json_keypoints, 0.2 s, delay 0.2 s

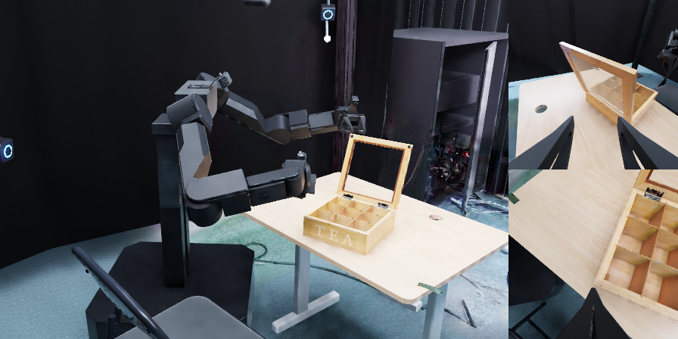R 485 -286 152, 15 64 -75, 98 -18 4, 0. L 708 97 264, 22 -96 -17, -97 -23 4, 45. Base. Camera 418 -1779 785, -5 94 -34, 100 6 0
{"right": {"points": [466.8, -362.5, 242.7, 475.1, -283.7, 152.0, 494.8, -287.4, 152.8]}, "left": {"points": [682.1, 211.9, 284.3, 676.8, 89.2, 265.1, 739.5, 103.9, 262.3]}, "base": [0.0, 0.0, 0.000]}

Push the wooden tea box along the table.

{"right": {"points": [466.8, -362.6, 242.7, 475.1, -283.7, 152.1, 494.8, -287.4, 152.9]}, "left": {"points": [682.0, 212.1, 284.4, 676.9, 89.5, 265.0, 739.4, 104.1, 262.3]}, "base": [17.7, -8.9, 0.022]}
